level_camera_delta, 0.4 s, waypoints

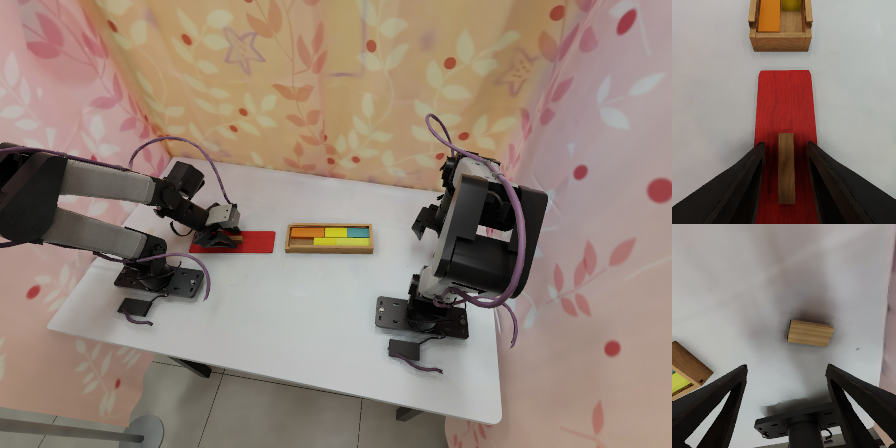R 247 634 420, 1 100 1, 86 -1 -51, 79. L -272 684 471, 64 77 -1, 0 -1 -100, 42. Camera 707, 0 80 60, 100 0 0

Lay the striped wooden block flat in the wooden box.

R537508497498506502503 L500500500500500500501
